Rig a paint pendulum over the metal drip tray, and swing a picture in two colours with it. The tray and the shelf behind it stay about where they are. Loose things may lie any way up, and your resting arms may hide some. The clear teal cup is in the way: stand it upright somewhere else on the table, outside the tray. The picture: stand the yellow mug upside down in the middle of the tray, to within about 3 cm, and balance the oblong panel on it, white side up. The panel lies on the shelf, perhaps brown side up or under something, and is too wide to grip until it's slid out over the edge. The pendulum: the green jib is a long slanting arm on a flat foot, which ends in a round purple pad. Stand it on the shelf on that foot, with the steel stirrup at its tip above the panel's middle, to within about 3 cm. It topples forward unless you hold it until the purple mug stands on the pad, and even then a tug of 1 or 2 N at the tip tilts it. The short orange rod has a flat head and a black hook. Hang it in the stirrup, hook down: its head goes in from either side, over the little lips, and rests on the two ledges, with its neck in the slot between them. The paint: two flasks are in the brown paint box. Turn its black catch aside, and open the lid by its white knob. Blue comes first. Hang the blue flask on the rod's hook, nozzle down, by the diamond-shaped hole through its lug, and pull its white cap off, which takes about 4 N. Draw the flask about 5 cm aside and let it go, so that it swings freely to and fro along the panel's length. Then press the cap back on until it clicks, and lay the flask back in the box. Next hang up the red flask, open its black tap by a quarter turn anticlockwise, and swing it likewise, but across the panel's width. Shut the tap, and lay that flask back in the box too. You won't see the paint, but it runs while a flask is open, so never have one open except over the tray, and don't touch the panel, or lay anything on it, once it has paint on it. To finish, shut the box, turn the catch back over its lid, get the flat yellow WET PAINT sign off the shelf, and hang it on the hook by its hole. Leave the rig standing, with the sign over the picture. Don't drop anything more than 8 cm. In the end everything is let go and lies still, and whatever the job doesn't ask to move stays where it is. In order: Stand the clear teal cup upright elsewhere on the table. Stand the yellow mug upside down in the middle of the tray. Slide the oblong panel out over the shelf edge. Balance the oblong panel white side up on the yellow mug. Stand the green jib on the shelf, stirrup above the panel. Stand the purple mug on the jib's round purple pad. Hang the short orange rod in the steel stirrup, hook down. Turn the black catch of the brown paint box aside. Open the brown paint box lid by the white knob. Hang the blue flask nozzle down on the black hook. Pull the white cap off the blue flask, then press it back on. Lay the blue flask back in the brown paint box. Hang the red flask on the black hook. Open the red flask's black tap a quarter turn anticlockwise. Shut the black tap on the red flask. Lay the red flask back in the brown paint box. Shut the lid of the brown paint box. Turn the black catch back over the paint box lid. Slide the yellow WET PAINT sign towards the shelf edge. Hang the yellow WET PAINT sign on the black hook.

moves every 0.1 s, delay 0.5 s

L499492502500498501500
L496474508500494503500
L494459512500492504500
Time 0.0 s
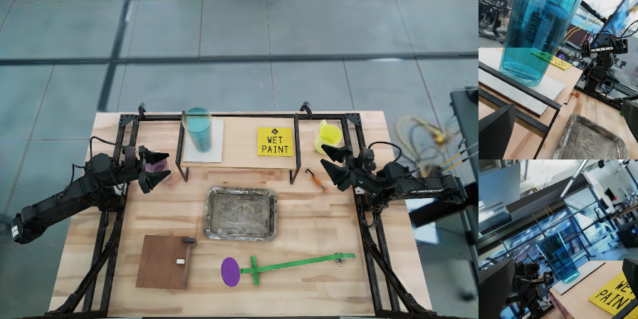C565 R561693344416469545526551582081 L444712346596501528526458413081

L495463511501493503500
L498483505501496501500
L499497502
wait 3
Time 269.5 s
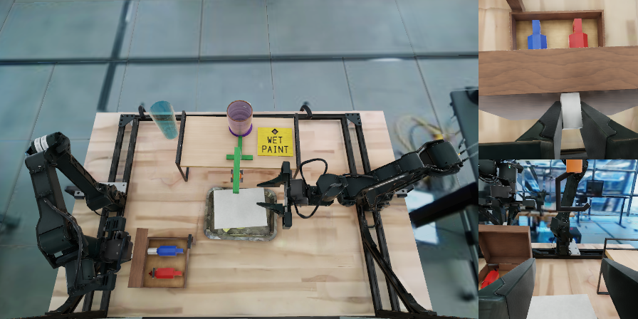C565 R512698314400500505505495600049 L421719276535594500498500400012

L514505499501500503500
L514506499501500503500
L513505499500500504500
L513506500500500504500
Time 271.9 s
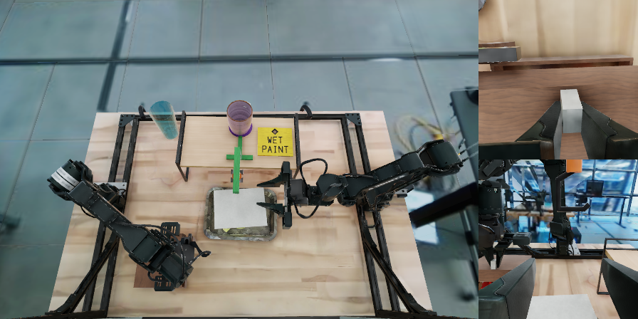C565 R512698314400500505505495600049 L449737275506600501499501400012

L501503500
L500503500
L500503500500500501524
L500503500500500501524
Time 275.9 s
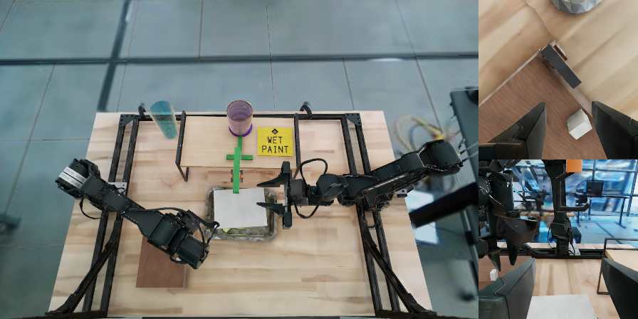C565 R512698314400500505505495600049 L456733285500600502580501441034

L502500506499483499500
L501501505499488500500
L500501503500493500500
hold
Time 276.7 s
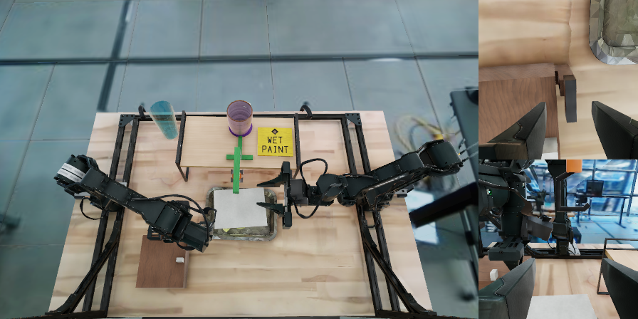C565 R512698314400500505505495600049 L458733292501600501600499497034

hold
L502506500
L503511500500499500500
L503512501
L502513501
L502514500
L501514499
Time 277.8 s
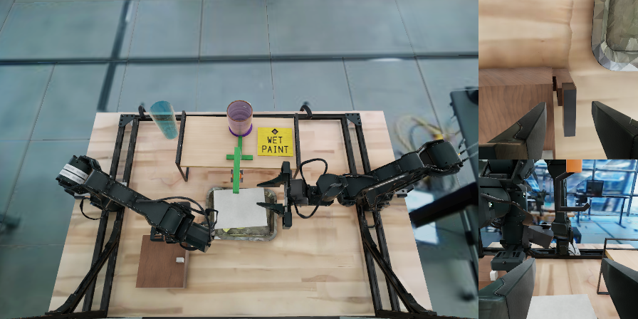C565 R512698314400500505505495600049 L459738292501600501600499499034

L500500500500500500491
L500500500500500500491
L500500499501523500491
L500500500501545500491
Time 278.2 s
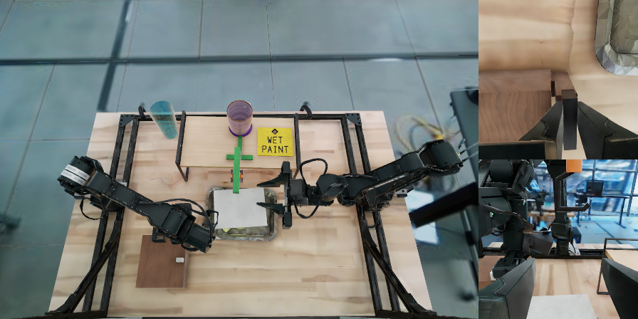C565 R512698314400500505505495600049 L459741292501600501600499500010

L500500500501557500491
L500500500501556501491
L500500500502556500491
L500499500501557500491
L500500499501557500491
L500500500501556500491
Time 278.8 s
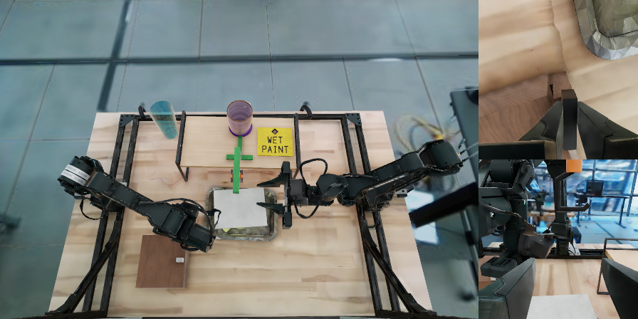C565 R512698314400500505505495600049 L459741292501600501592499462010

L500500500501534500491
L500500500501512500491
hold
hold
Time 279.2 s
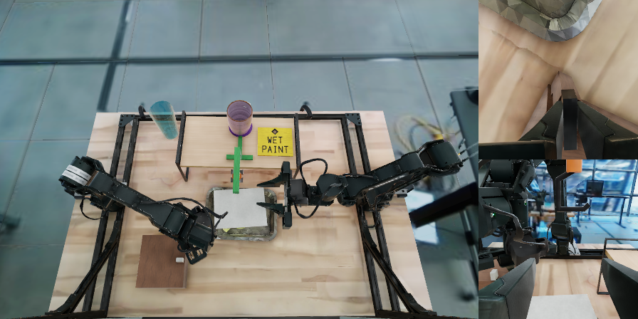C565 R512698314400500505505495600049 L459741292501600501538501408010

L500499499500500500526
L500499499500500500527
L500500500500500500521
L500501500500500500505
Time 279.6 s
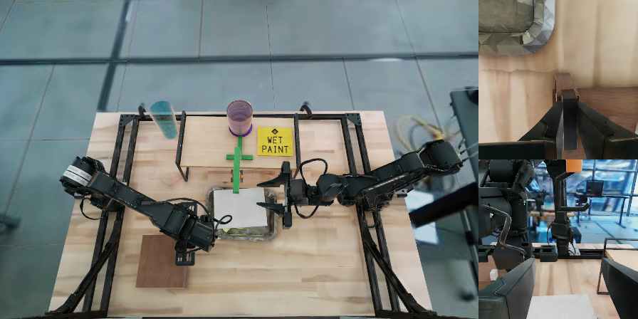C565 R512698314400500505505495600049 L459741292501600501500501400010

hold
hold
hold
L500494501
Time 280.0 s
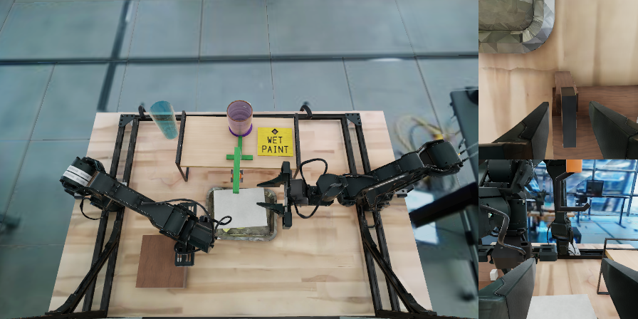C565 R512698314400500505505495600049 L459741292501600502500502400032

L500488500
L501485500
L500485500
L500485500
L500486500
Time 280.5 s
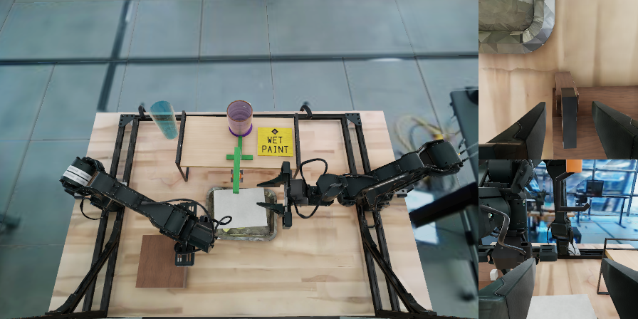C565 R512698314400500505505495600049 L459741292501600502500502400035

L500485500
L500485500
L500485500
L501492500
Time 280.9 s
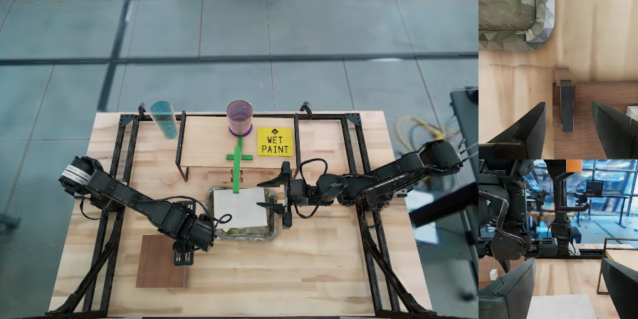C565 R512698314400500505505495600049 L459736292501600502500502400035

L500497500
hold
hold
R499501502500500499500
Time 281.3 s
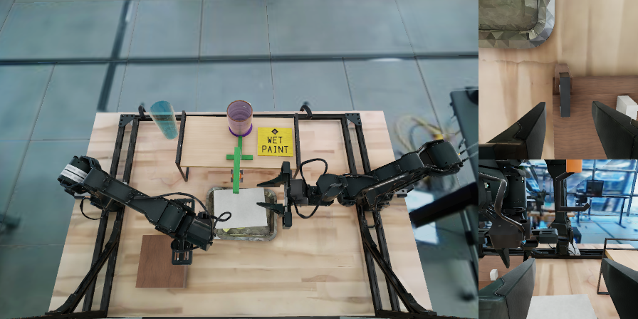C565 R512698314400500505505495600049 L459730292501600502500502400035

R497503509501502496500
R494505518502505493500
R493508527503508490500
R493509534503509488500
R495511541503511485500
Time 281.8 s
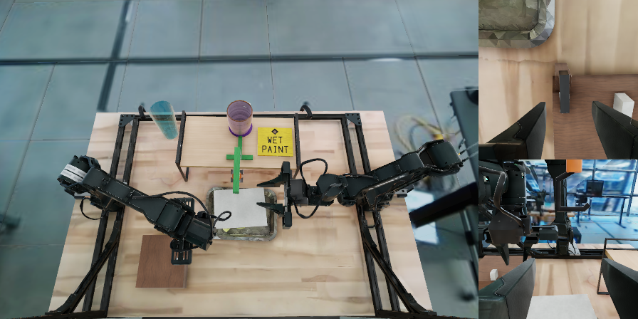C565 R512698314400500505505495600049 L459729292501600502500502400035

R500512546503512483500
R505513550502513482500
R510512550502513482500
R515511548501512482500
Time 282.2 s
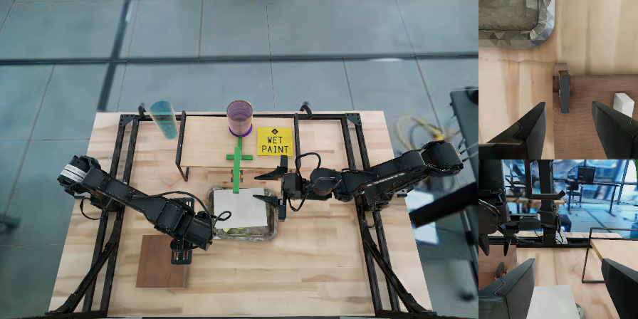C565 R510700323401510513512492599049 L459729292501600502500502400035

R520510545499511482500
R523508540498510484500
R523506533498509486500
R521504525499508489500
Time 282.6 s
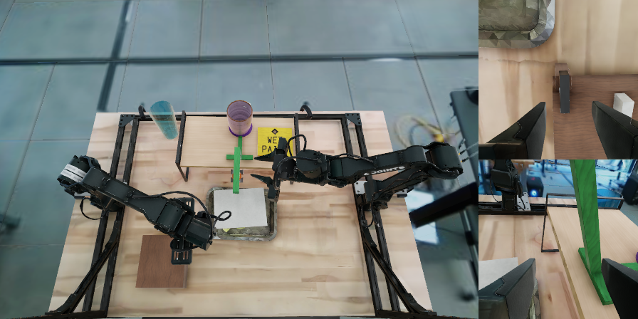C565 R511706341410532530526484595049 L459729292501600502500502400035

R517503519499506491500
R510501511499503495500
R504499504
hold
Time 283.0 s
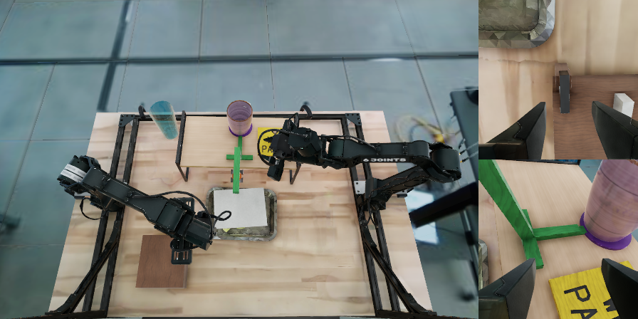C565 R519709359426552542536478591049 L459729292501600502500502400035

hold
hold
hold
R500500501500500499500
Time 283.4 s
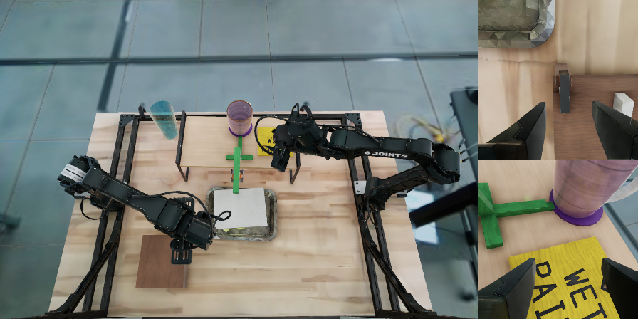C565 R525710365435560546539475588049 L459729292501600502500502400035

R499501505499499496500
R497502509499498492500
R497503513498496488500
R497503516497495486500
R499503518495495484500
R501505520493494483500
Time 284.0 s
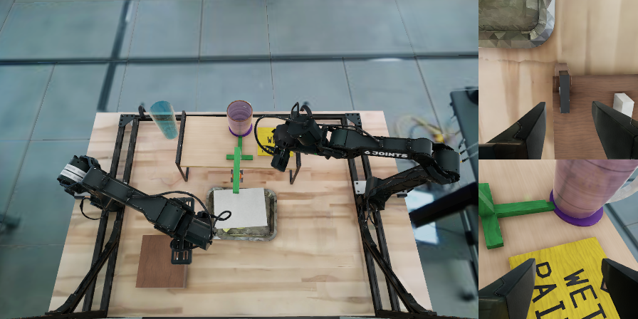C565 R525710366435561546539475589049 L459729292501600502500502400035

R503505521492493483500
R506506520490493484500
R508505519489493485500
R510505517489494487500
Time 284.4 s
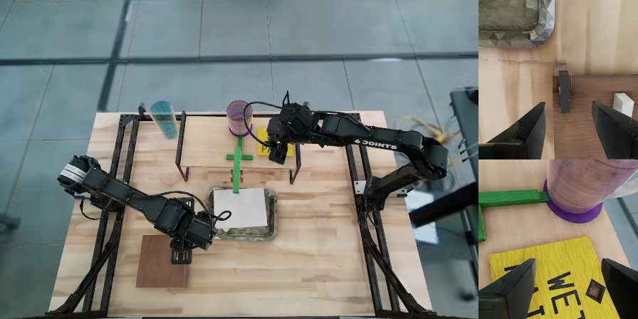C565 R524711371444573540530473592049 L459729292501600502500502400035

R510505515489494489500
R511504513489495492500
R510503509490496494500
R508502507493497495500
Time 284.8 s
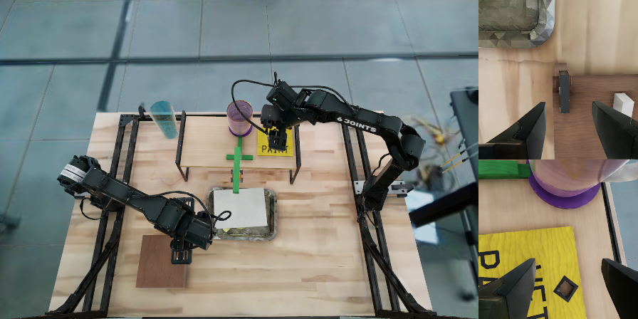C565 R526713379460588525516480597049 L459729292501600502500502400035

R504501503496498497500
R501501501
hold
hold
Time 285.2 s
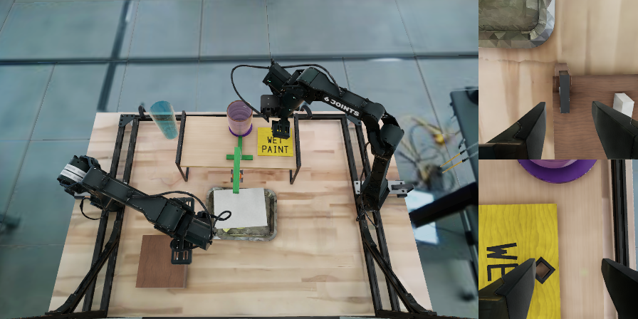C565 R530715385471595508506494600049 L459729292501600502500502400035

hold
hold
hold
R500505500500500500460
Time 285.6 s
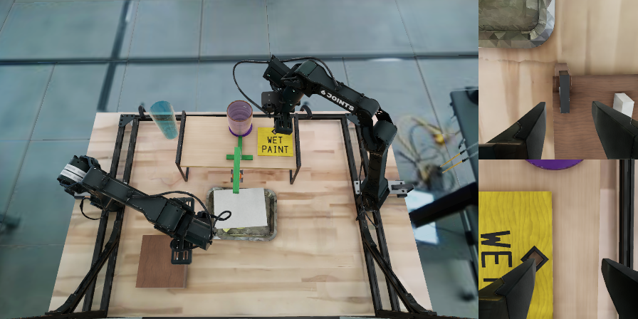C565 R532716386474597502504499600049 L459729292501600502500502400035

R499510499500500500460
R500508500500500500463
R500502500500500500483
R500505500
R499510500
R500510500
R500506500
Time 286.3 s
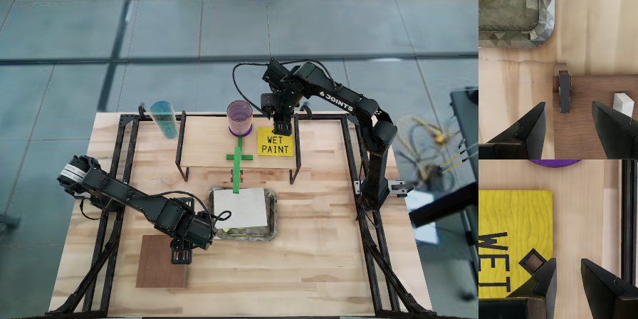C565 R532718386475597502504499600010 L459729292501600502500502400035

R500502497
R500500493
R500500491
R500500490
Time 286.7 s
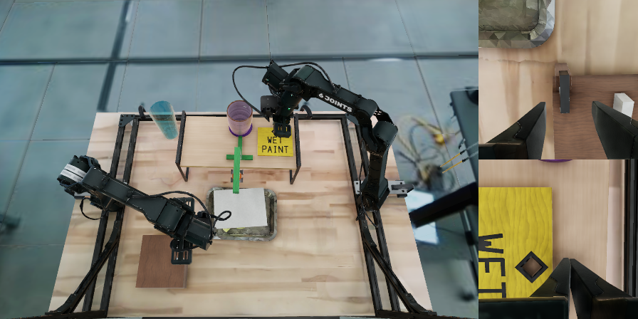C565 R532721386475597502504499600000 L459729292501600502500502400035

R500500489
R500500488
R499500488
R499500488
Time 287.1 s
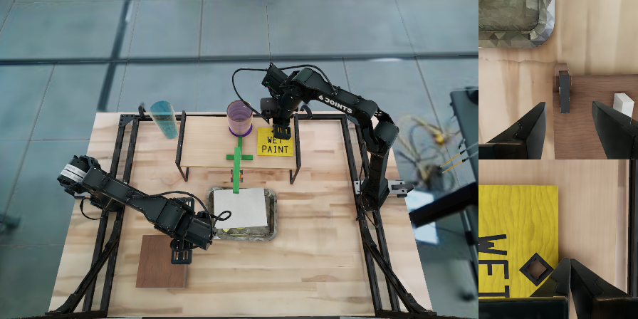C565 R532722385474597502504499600000 L459729292501600502500502400035

R500501488
R500500488
R499500488
R499500488
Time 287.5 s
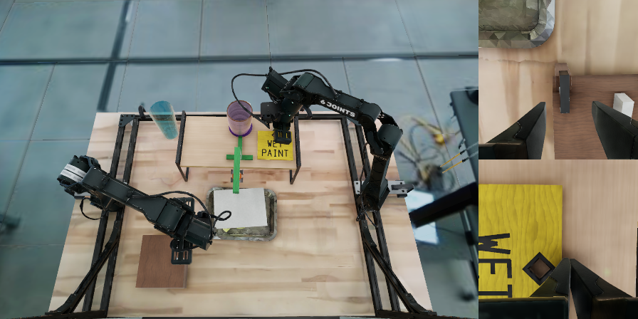C565 R531722380475597502504499600000 L459729292501600502500502400035

R500500488499500500500
R500500489
R500500489
R500501488
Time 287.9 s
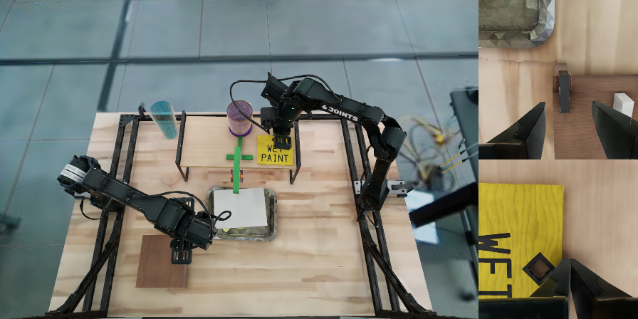C565 R531722376475597502504499600000 L459729292501600502500502400035

R500500492
R500500493
R500500492
R500500493
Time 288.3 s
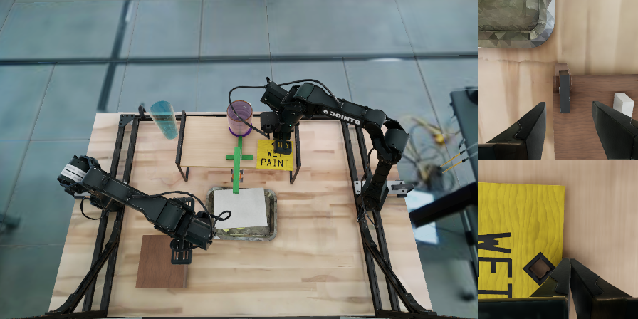C565 R531722371475597502504499600000 L459729292501600502500502400035

R500500493
R500500493
R500500493
R500500495
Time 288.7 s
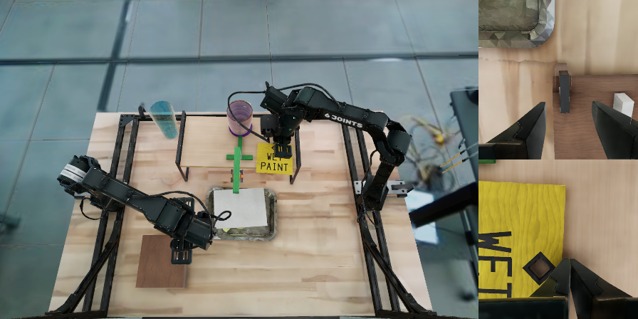C565 R531722368475597502504499600000 L459729292501600502500502400035

R500499498
hold
R500494501
R500488502
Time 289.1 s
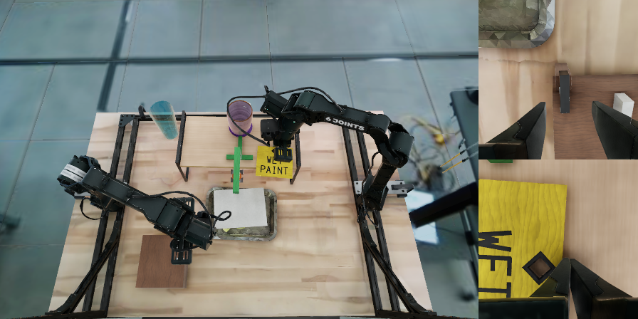C565 R531722365475597502504499600000 L459729292501600502500502400035

R501484503
R501486503
R500493501
R500498500
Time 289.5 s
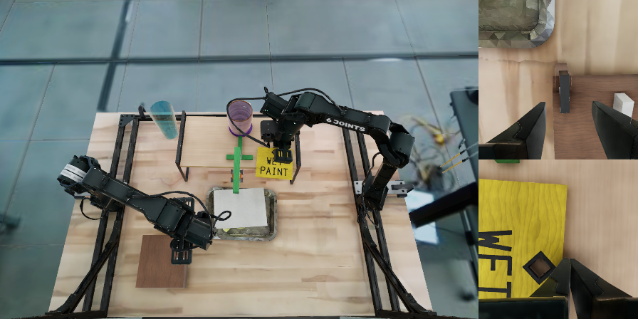C565 R531722364475597502504499600000 L459729292501600502500502400035

R500500499500499500532
R500500500500500500532
R500500500500500500524
R500500500500500500506
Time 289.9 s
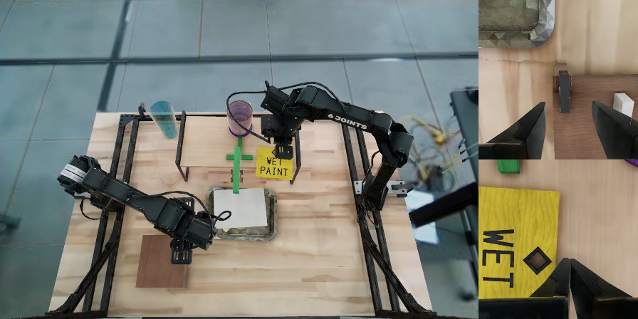C565 R531716365475597502504499600000 L459729292501600502500502400035

hold
hold
hold
hold
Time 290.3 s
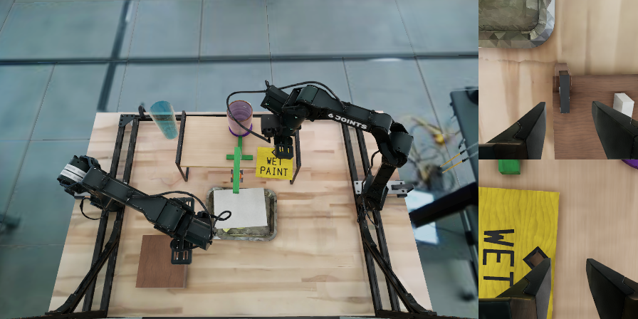C565 R531716365475597502504499600028 L459729292501600502500502400035

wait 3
R500500499500500501500
R498500496502502502500
R495501492504504504500
R493501487505506506500
R492500484506509508500
R491500480507511511500
R492499477507512514500
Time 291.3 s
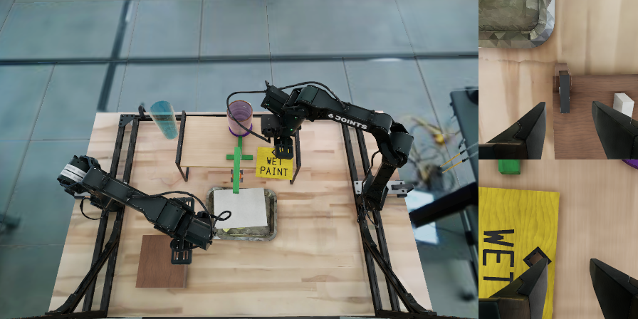C565 R531716365474596502504499600031 L459729292501600502500502400035

R493499474505513518500
R495497471503513521500
R498498469500514523500
R501497468497514526500
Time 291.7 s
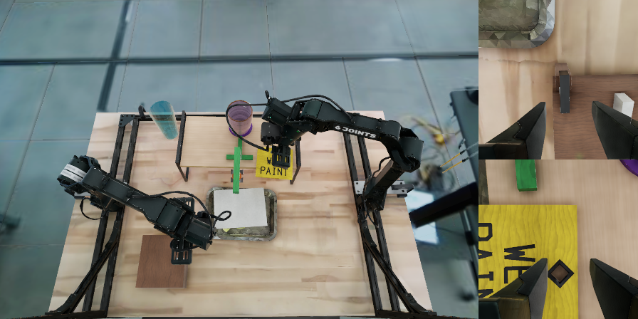C565 R528717359466593513514492599031 L459729292501600502500502400035

R505496469494513528500
R508496469491512529500
R512497471488511529500
R515498474485510528500
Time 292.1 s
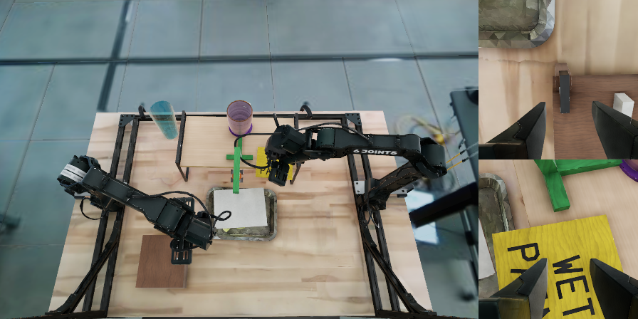C565 R525716349447581527533490594031 L459729292501600502500502400035

R517499478483508526500
R518500481483506525500
R518501485483505522500
R516502488484504519500
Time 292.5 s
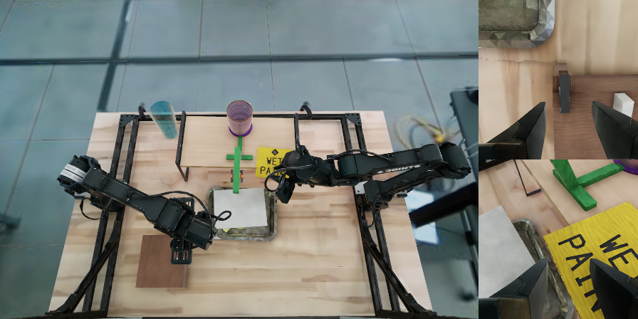C565 R527714336426558533549514586031 L459729292501600502500502400035

R514502492486503515500
R511502494489501511500
R507501497494501506500
R503501499498500502500
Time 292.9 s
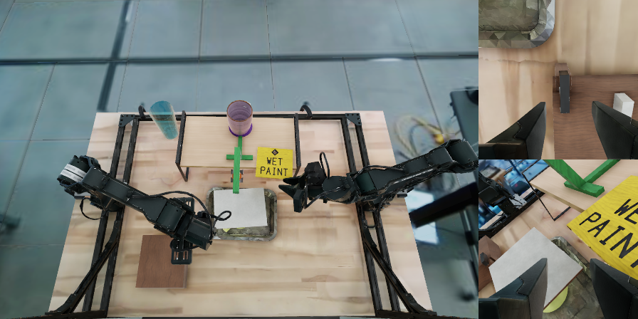C565 R533714327412535532547549574031 L459729292501600502500502400035

hold
hold
hold
hold
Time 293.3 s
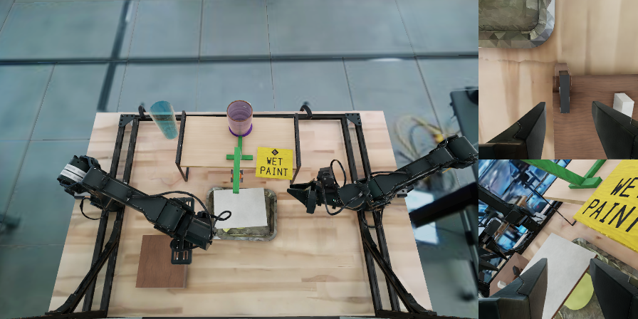C565 R538714324408523530538569562031 L459729292501600502500502400035

hold
hold
hold
R499500500499501501500
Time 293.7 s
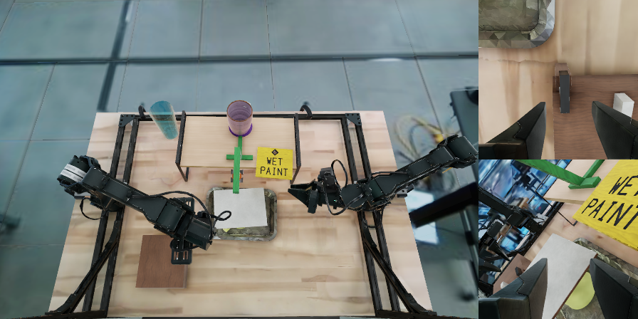C565 R539714324407523530537570561031 L459729292501600502500502400035

R497501501497502502500
R495502501495504504500
R494502502493505506500
R494503503491507508500
R494504504490508509500
R494506504488508510500
R495506505487509512500
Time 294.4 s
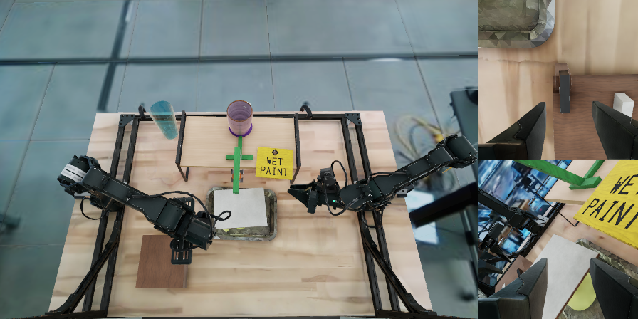C565 R538714324408521531537572559031 L459729292501600502500502400035

R498508506486509512500
R501507507486509513500
R502508507486509513500
R504508508486508513500
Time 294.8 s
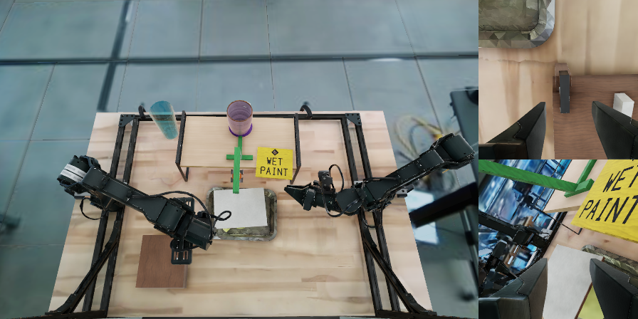C565 R535716325409515538533582546031 L459729292501600502500502400035

R506507508487507512500
R507507508488507511500
R507506507489506510500
R506505506491505509500
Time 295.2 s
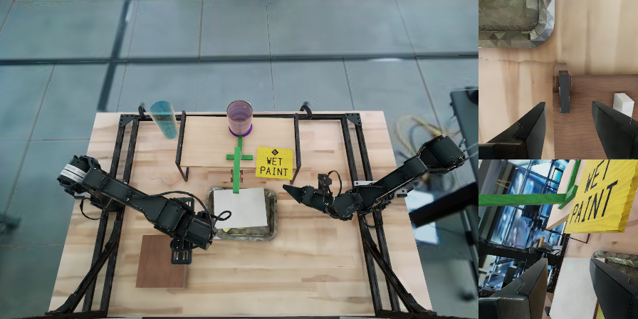C565 R535718328412508547522594526031 L459729292501600502500502400035

R505503505494504506500
R504502503496502503500
R502501501
hold
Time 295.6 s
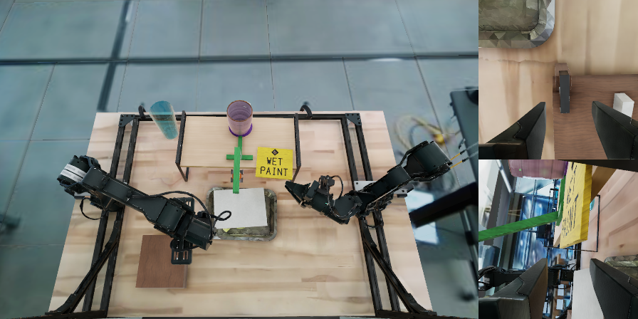C565 R537721331417502555508599508031 L459729292501600502500502400035

hold
hold
hold
R495501504
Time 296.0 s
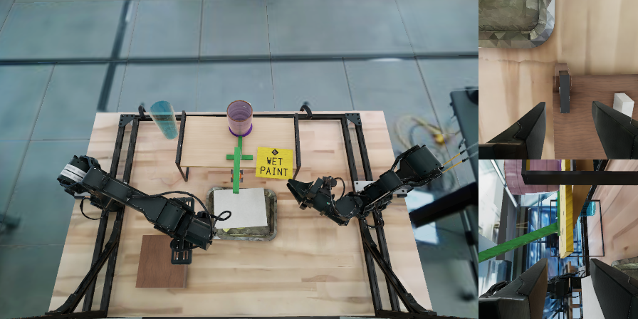C565 R539722332419500559501600500031 L459729292501600502500502400035

R490501507501501501500
R487500508
R488499508
R489500508
R490500506
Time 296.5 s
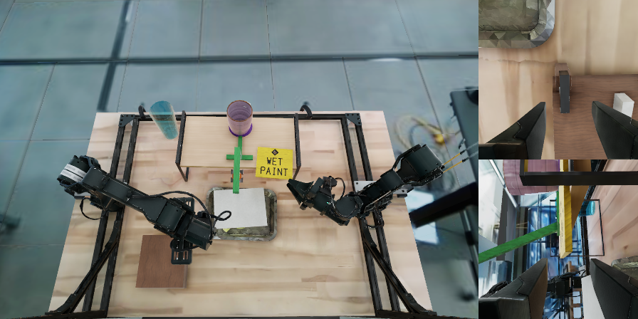C565 R539722333419501559500600500031 L459729292501600502500502400035

R491500506
R492500505
R492499505
R493500504
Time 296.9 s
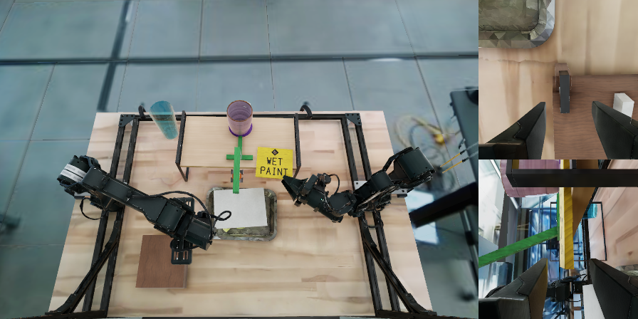C565 R534722336420500560500600501031 L459729292501600502500502400035

R494500504
R495500503
R495499503
R496500503
